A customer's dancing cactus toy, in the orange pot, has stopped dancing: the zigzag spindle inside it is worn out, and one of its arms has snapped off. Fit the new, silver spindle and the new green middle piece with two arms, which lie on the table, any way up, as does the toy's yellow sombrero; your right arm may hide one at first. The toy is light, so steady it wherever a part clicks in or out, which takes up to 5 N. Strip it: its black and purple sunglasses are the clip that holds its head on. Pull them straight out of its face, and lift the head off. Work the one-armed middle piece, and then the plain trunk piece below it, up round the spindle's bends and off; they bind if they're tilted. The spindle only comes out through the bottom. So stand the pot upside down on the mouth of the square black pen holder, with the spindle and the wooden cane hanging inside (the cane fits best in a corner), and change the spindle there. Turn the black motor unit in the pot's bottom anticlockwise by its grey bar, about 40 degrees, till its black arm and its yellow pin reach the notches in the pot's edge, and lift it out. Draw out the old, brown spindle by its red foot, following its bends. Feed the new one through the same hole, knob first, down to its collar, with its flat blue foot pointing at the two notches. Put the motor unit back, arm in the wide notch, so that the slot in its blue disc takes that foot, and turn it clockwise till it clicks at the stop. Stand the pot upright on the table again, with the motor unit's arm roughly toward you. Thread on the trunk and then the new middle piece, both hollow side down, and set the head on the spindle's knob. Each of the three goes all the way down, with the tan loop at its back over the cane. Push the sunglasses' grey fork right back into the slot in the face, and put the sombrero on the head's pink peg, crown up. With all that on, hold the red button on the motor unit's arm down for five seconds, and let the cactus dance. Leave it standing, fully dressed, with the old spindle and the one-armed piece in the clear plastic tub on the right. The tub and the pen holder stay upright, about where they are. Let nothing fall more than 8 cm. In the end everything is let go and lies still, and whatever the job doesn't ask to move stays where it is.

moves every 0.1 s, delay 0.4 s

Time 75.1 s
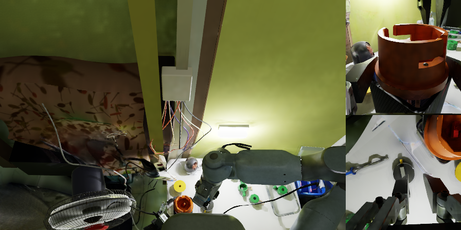C560 R527789316494600492418500557021e616686315 L513797317575506566566502425082e428754189

R486501499e485492508
R491501501
R492501501501501500500
R493500500
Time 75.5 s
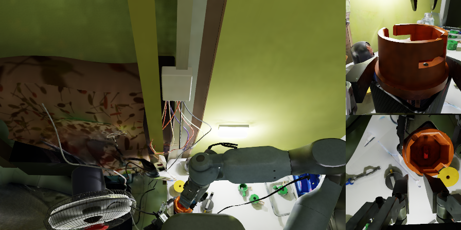C560 R518785314495600494420500560021e608684319 L513797317575506566566502425082e428754189

R492500499500501500500e490492504
R492500500e488489504
R494500502501501499500
R496500502
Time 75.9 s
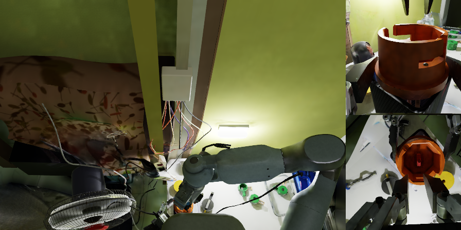C560 R514786313496600495421499561021e604682322 L513797317575506566566502425082e428754189

R497500501
R499499502e499494499
Re499494499
R500499502
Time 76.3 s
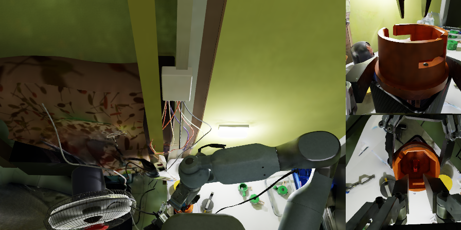C560 R512786312496600495422500562021e600680323 L513797317575506566566502425082e428754189

hold
hold
R499515499
R498530498501501501500
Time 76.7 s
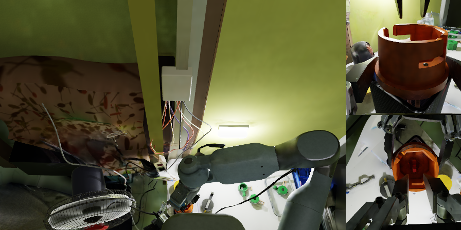C560 R511786313496600495422500563021e599679323 L513797317575506566566502425082e428754189

R501524496
R501517496
R499517499e490499504
R501515498e489495504
R502508500
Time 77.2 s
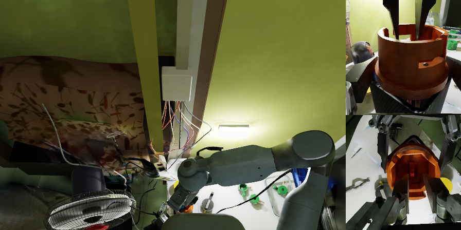C560 R511793312495600496422499563021e597682325 L513797317575506566566502425082e428754189

R501503501
hold
R501501500499500500480
R500501500499500500480
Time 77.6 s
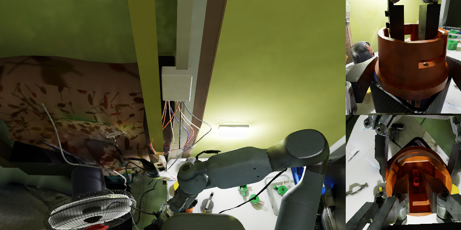C560 R510798312495600496422498563021e595683326 L513797317575506566566502425082e428754189

R501500500500500499489
R500500500500500500495
R500500500500500500495
R500500500500500500495
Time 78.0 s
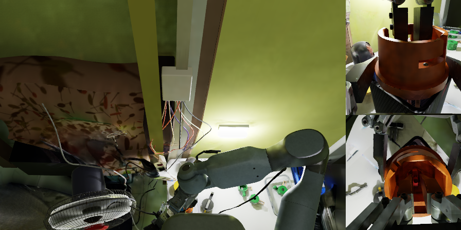C560 R510799312495600496422499563009e595683326 L513797317575506566566502425082e428754189

R500494500
R501488501
R502484503
R503485504e500479495
R502484503e498476495
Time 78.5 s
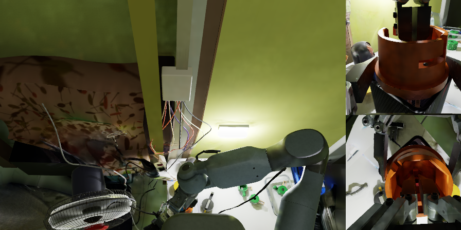C560 R511798312495600496422499563006e595682325 L513797317575506566566502425082e428754189

R501484502
R498485498
R496486495
R495486495e493482497
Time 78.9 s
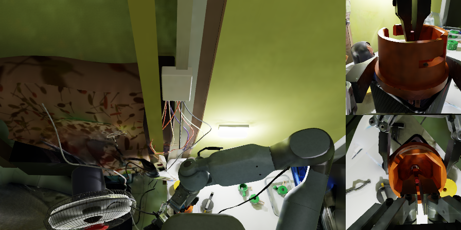C560 R511793313495600495423499563006e596677324 L513797317575506566566502425082e428754189

R494486494e491479497
R497486498
R500485500
R503485504
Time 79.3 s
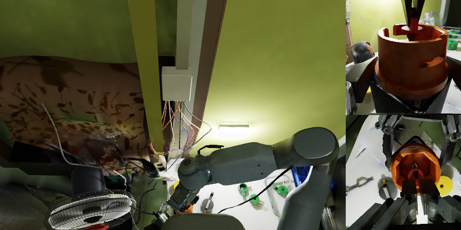C560 R510787311495600495423499564006e595671323 L513797317575506566566502425082e428754189

R505487508e502480490
R504482506e500475489
R502477504
R505471503500500506495
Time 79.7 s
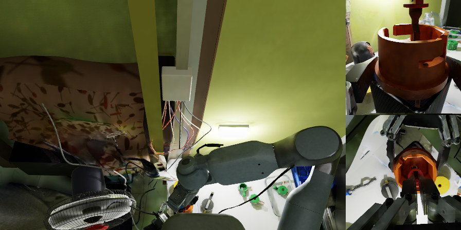C560 R510781311495600496422499563006e594664321 L513797317575506566566502425082e428754189

R510466502499500512495
R515466502498501514495
R515467501498501515495
R522479503497507513495
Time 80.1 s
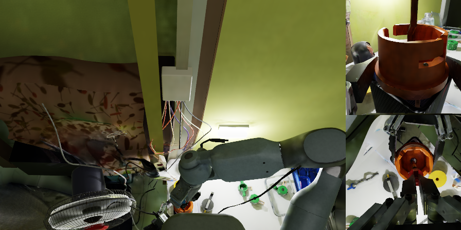C560 R512773313492600495422497563006e601659314 L513797317575506566566502425082e428754189

R528491505495512511495
R533499504493514509495
R534501505493515508495
R533504505492515508495e535535456
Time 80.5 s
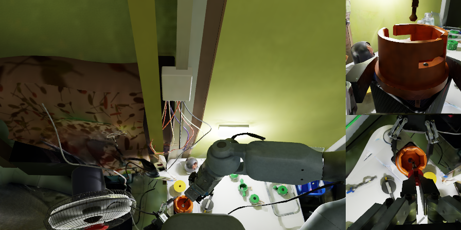C560 R519760315471596493428484567006e623662299 L513797317575506566566502425082e428754189

R533506506492515509495e530537456
R532510507492515509495
R532513507491514508495
R521510504494509505495
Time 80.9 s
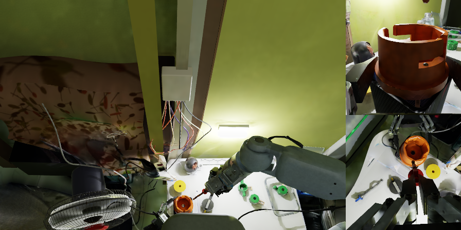C560 R531760316460591490443483580006e638671284 L513797317575506566566502425082e428754189

R519510505494508504495
R520511504494508505495
R523514505493509505495e506515482
R513508503496506503495
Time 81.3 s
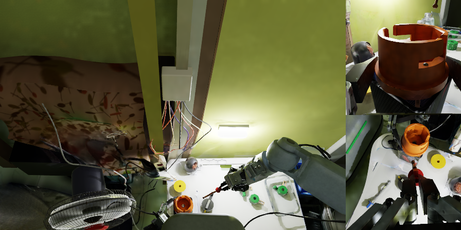C560 R544765319447584489463488592006e648684268 L513797317575506566566502425082e428754189

R510505504497505503495
R510504503497504503495
R511507503497504502495
R509506502497504502495
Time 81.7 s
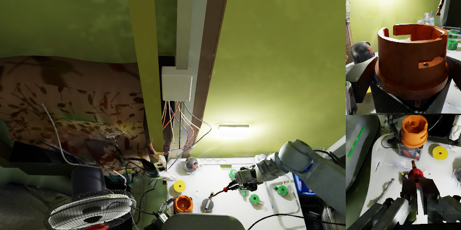C560 R551769321441580488473494596006e650688262 L513797317575506566566502425082e428754189

R507504501498503502495
R507503501498502502495
R506503501498502502495
R506504502498503501495
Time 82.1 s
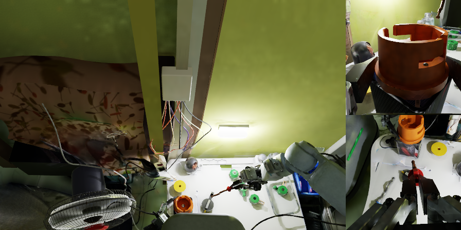C560 R554771322438577488478497598006e650690260 L513797317575506566566502425082e428754189

R506503501498503501495
R504502501
R502501500
hold
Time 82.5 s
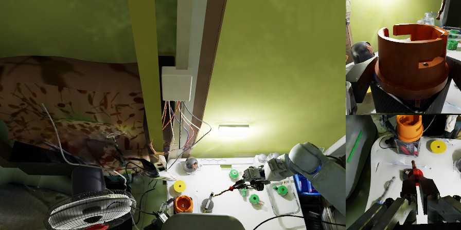C560 R557772322436576488481499598006e651690258 L513797317575506566566502425082e428754189

hold
hold
Re500500500
R499500500e500501500
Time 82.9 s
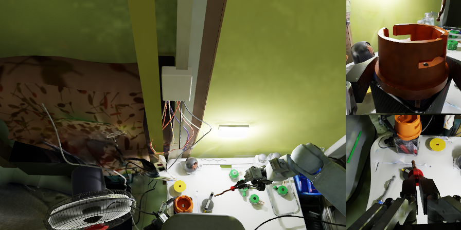C560 R558773323435575489483500599006e651691258 L513797317575506566566502425082e428754189

R498500501500500501495e500502501
R498501502500500502495e500503502
R498501503500500503495e500505503
R497502504500500503495e500506504
R496502505500500503495e500507505
R495502505500500504495e500509505
R495502505499500504495e500510504
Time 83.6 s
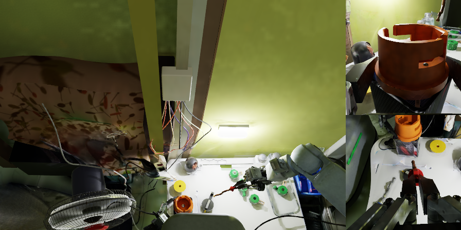C560 R557773323433573489483500599006e651692258 L513797317575506566566502425082e428754189

R495503505499501504495e499511504
R495503506500501505495e499512503
R496504507500501506495e499513502
R496504507499502506495e499515502
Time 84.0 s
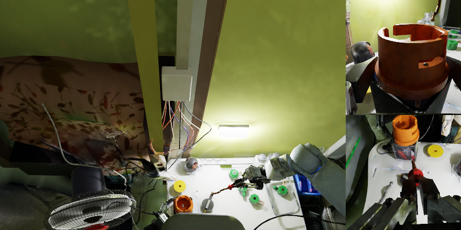C560 R555774324430570488483499599006e651695259 L513797317575506566566502425082e428754189

R497505507499503506495e499516500
R498505507500503507495e499517498
R499506508500503507495e499517497
R501506508499504507495e499518496
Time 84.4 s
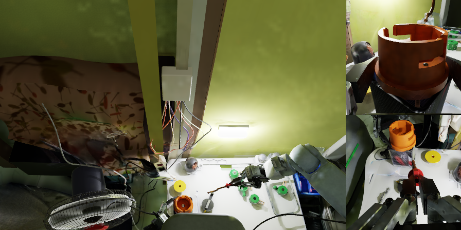C560 R553775326425565489484499599006e650700260 L513797317575506566566502425082e428754189

R503507507499505507495e499518493
R507508507499506507495e499517490
R509508507499507507495e498517488
R512510506499507507495e498516486
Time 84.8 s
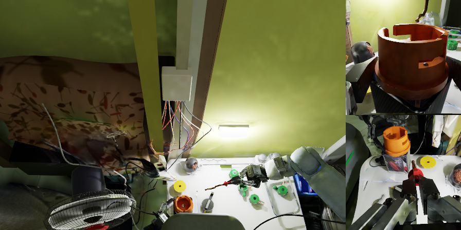C560 R553777329418556492489499599006e650707259 L513797317575506566566502425082e428754189

R515510505499508506495e498515485
R518511505499509505495e498513483
R521511504500509505495e498512481
R524513503500509504495e498511481
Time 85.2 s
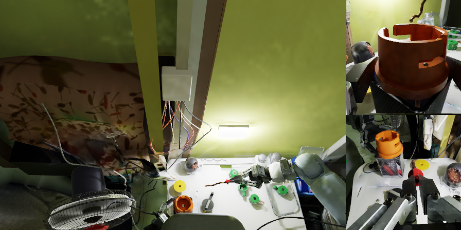C560 R555780331412548497497499600006e650713255 L513797317575506566566502425082e428754189

R528514501499510503495e498509479
R530513499499510503495e498506478
R532513497499510502495e498504478
R534513496499510501495e498502478
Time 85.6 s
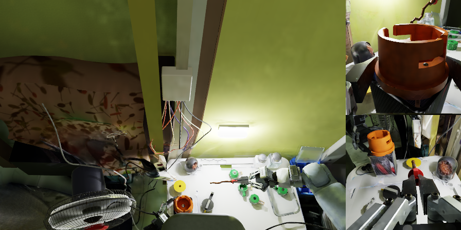C560 R564785333409541509510500600006e649718247 L513797317575506566566502425082e428754189

R535513495499510500495e498500479
R536512493499509499495e498499480
R536511492499509499495e498497480
R535510491499508499495e498496481
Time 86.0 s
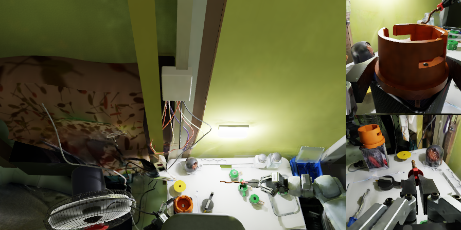C560 R576789332410538521523501597006e648720239 L513797317575506566566502425082e428754189

R534509490499508498495e498495483
R533507490500507498495e498494484
R531505491500507498495e498494486
R528505491499506497495e498494487
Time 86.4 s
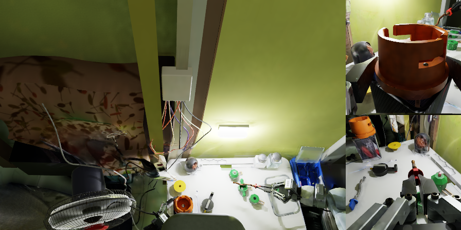C560 R590794329414540531534502594006e648719231 L513797317575506566566502425082e428754189

R524504492499505498495e499494489
R521503493500504498495e499495492
R517503493500503498495e499496493
R512501495e499497495
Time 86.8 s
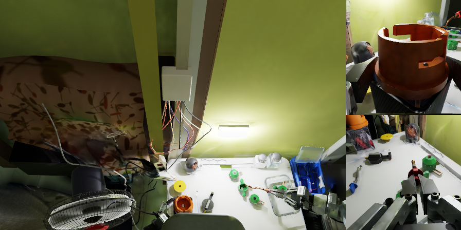C560 R601796326417542537542502591006e647717226 L513797317575506566566502425082e428754189

R507501497e500498497
R504500500e500499498
hold
hold
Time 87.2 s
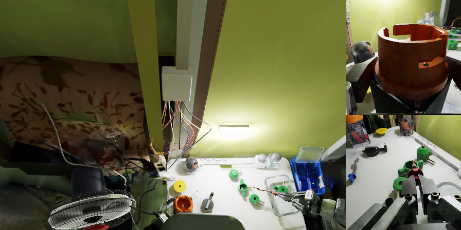C560 R609797323420545541546501589006e647715223 L513797317575506566566502425082e428754189

hold
hold
R509502499500509500495
R518504499501517501495
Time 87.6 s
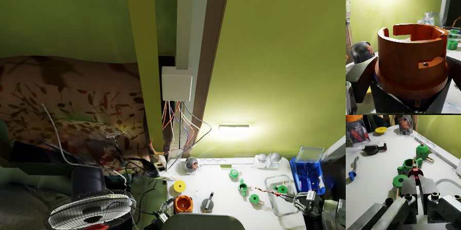C560 R610797323421545541546500589006e646715221 L513797317575506566566502425082e428754189

R521507494500519502495
R521505496501519501495
R519506497501518501495e481510468
R517509497501516501495
R510516499501510500495
R504521499500504500495
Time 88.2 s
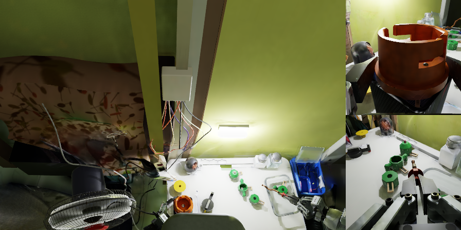C560 R617799323432543559565501576006e642717211 L513797317575506566566502425082e428754189

R501519500
R502517500
R502514500
R502512500
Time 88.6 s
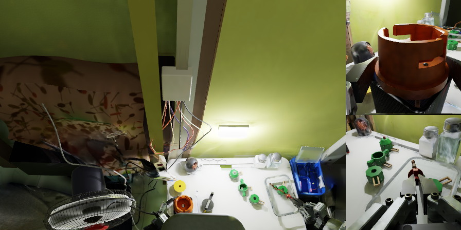C560 R622805322443542571578501562006e637722203 L513797317575506566566502425082e428754189

R501510500e494512499
R500508500e493512498
R501507501
R501506501
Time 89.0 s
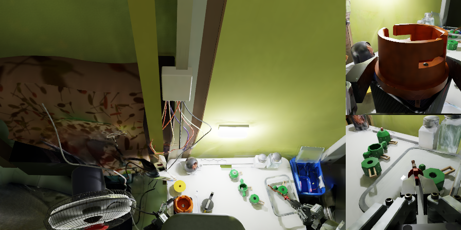C560 R623810322444542571579501562006e637725205 L513797317575506566566502425082e428754189

R500507499
R500508498
R500506498
R500503498e496504497
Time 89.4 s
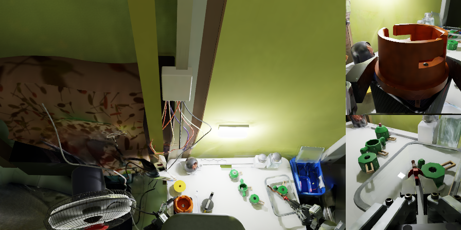C560 R623813323444542571579500562006e635729205 L513797317575506566566502425082e428754189

R499502498e496504497
R500502499
hold
hold
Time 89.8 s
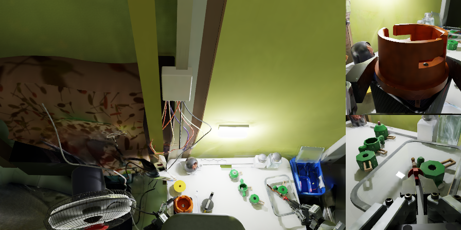C560 R623815323444542571579500562006e635730206 L513797317575506566566502425082e428754189

R500501499500501500521
R500501499500501500521
R500500500500500500517
R500498501500500500505
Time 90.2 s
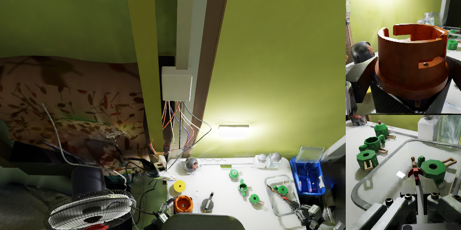C560 R623815322444542571579500562006e634731205 L513797317575506566566502425082e428754189

hold
hold
hold
R505488489500499500500
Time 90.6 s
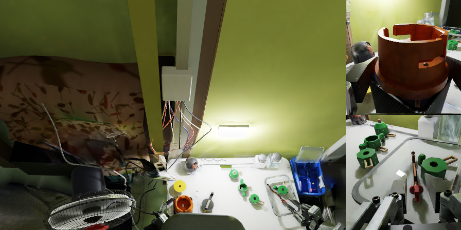C560 R623815322444542571579501561025e634731205 L513797317575506566566502425082e428754189

R510476479
R494482478501494501509
R474493481501490501509
R475499488501492501506
R473500488501492502500e494508496
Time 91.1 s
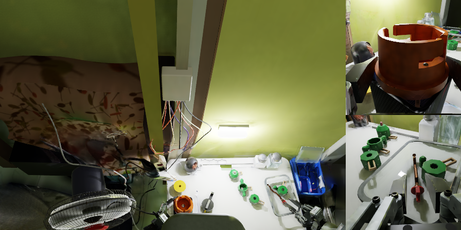C560 R625811318444542571579501562025e634729203 L513797317575506566566502425082e428754189

R468502487500490502500e492511496
R470501490501491502500
R470499490501491501500
R466501486501490501500
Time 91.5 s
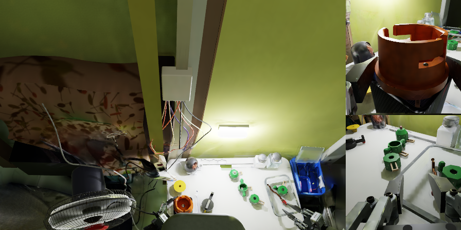C560 R616809311434540564570501571033e634726201 L513797317575506566566502425082e428754189

R467501487501490502500e496507499
R468502487501490502500e496509500
R467501488501490502500
R469501489501491502500
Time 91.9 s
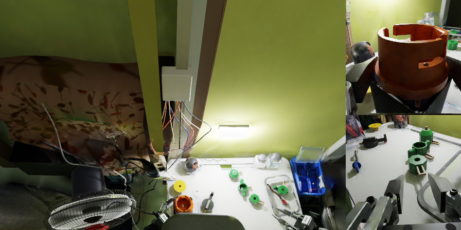C560 R605810307427539556562502579033e632729200 L513797317575506566566502425082e428754189

R470506489501490503500
R470509489502490503500
R474511490502492503500
R486506494501496502500
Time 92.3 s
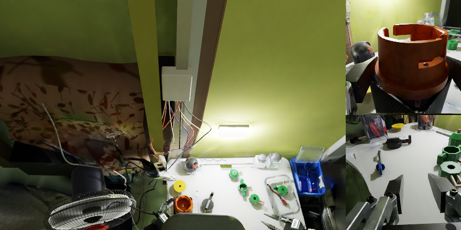C560 R593810301419536546550502587033e631731201 L513797317575506566566502425082e428754189

R491508496501497501500
R490510495501496501500
R489510495501496502500
R491508496501496502500
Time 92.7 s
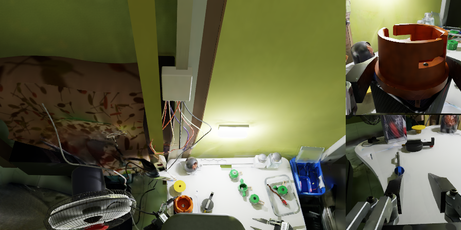C560 R581814297412532536539502592033e630736203 L513797317575506566566502425082e428754189

R493507497501497501500
R495506498
R495505498500498501500
R495505498e503502507
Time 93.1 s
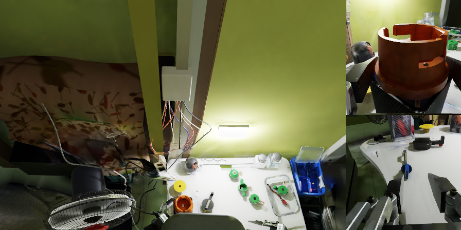C560 R578817295410529531533501594033e629739205 L513797317575506566566502425082e428754189

R495505499501499501500e503502507
R496505497501498501500
R498503499
hold
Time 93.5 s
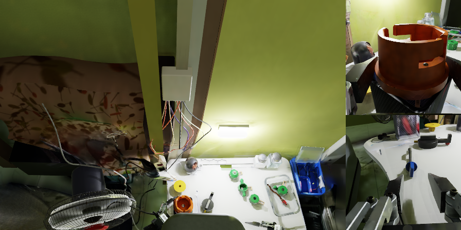C560 R575819294409528529531501595033e629742207 L513797317575506566566502425082e428754189

hold
hold
hold
R490502503
